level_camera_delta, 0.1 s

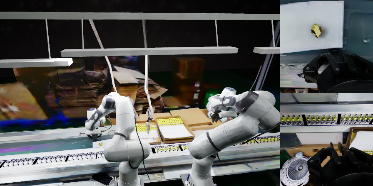R 640 760 1138, -3 97 25, -99 0 -12, 24. L -425 1027 1204, 0 100 0, -99 0 -15, 34. Camera 1124, 0 40 92, 100 0 0

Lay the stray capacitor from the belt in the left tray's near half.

R500500500500500500499 L499500497499499500466
